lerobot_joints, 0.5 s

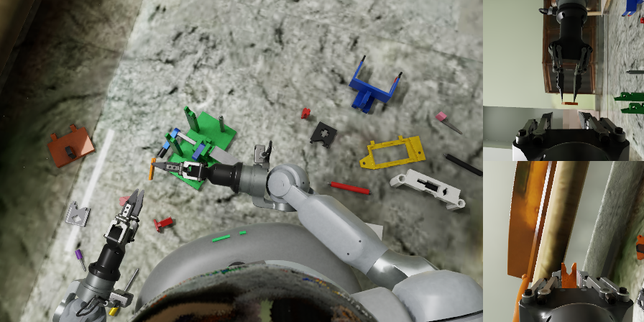R joints -61 71 -5 87 76 -30 -30, 374 134 315, 35 94 1, 24 -8 -97, 23. L joints 90 -42 0 -89 64 -2 -58, 316 188 311, 82 -56 15, 11 -10 -99, 40. Camera 115 -5 1261, 24 -5 -97, -20 -98 0
{"right_j1.pos": -61.1, "right_j2.pos": 70.7, "right_j3.pos": -4.7, "right_j4.pos": 86.6, "right_j5.pos": 76.0, "right_j6.pos": -30.1, "right_j7.pos": -29.8, "right_grip.pos": 24, "left_j1.pos": 90.5, "left_j2.pos": -41.9, "left_j3.pos": 0.0, "left_j4.pos": -88.9, "left_j5.pos": 63.6, "left_j6.pos": -1.7, "left_j7.pos": -58.5, "left_grip.pos": 41}

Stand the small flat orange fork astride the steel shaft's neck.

{"right_j1.pos": -63.3, "right_j2.pos": 69.3, "right_j3.pos": -6.8, "right_j4.pos": 93.2, "right_j5.pos": 87.3, "right_j6.pos": -27.3, "right_j7.pos": -16.7, "right_grip.pos": 0, "left_j1.pos": 90.5, "left_j2.pos": -41.9, "left_j3.pos": 0.0, "left_j4.pos": -88.9, "left_j5.pos": 63.6, "left_j6.pos": -1.7, "left_j7.pos": -58.5, "left_grip.pos": 41}
